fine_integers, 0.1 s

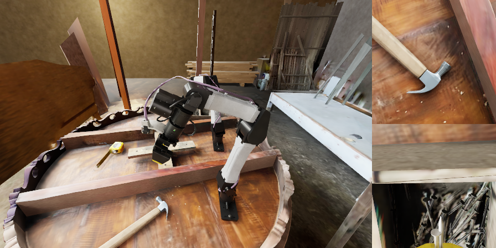R 180 -579 124, 0 -4 -100, -100 -3 0, 4. L 277 270 305, 48 1 -88, -1 -100 -1, 94. Camera 149 713 663, 7 -87 -48, -100 -8 0
17995,-57913,12372,22308,-21688,459,360,27653,27050,30488,-30377,191,-7679,9440

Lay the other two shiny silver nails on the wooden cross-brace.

17619,-57336,13972,22282,-21658,328,0,27650,27048,30492,-30377,193,-7681,9440
